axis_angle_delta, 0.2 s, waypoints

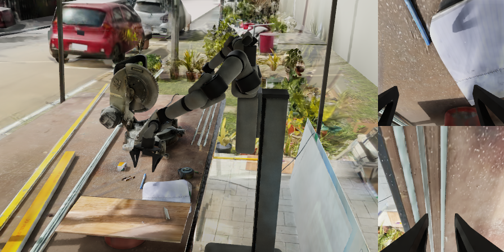R 271 -585 129, 0 -14 -99, 100 -1 1, 29. L 414 318 112, 12 22 -97, -97 24 -7, 84. Camera 12 1789 853, 13 -93 -34, -99 -14 0

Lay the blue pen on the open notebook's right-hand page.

right position: 0.0 0.0 0.0; rotation: -0.08 -0.24 0.97 0.1; gripper: 3.0
left position: 0.0 -0.9 -0.5; rotation: 0.00 0.61 0.79 2.5; gripper: 8.6
